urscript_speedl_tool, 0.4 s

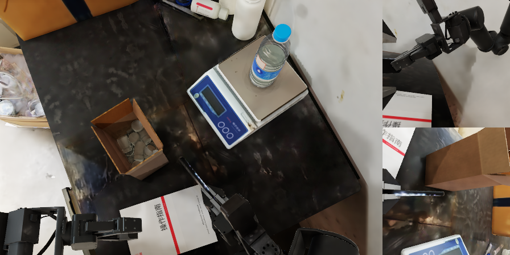R 20 784 31, -53 60 60, 78 7 63, 6. L -134 722 -42, 96 29 5, -26 93 -27, 59. Camera 866, -3 97 23, 100 3 0

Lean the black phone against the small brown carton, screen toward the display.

speedl(in_tool([0.034, 0.003, 0.156, -0.61, 0.02, -0.49]), a=5) # right
rq_move(255) # right
speedl(in_tool([0.004, -0.001, -0.020, 0.01, 0.00, 0.01]), a=5) # left
rq_move(112) # left
